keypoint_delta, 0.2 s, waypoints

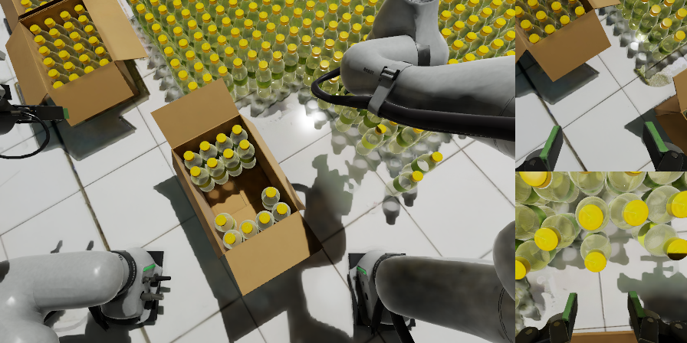R 253 709 425, -1 100 -1, 48 0 -88, 60. L -488 527 295, 0 88 48, 100 0 0, 91. Camera 929, -4 96 28, 100 4 0

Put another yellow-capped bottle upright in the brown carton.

R516508514498500505505500498
